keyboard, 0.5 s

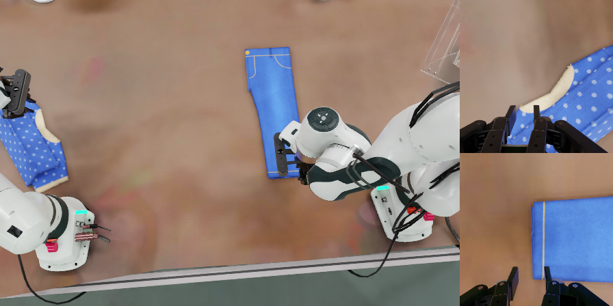R 215 1150 259, 2 99 -12, -8 12 99, 38. L -641 1098 464, 13 99 7, -12 8 -99, 24. Camera 1202, -1 96 27, 100 1 0

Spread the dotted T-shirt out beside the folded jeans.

R> f10 s1 L> a15 f46 w24 i5 e22 j1
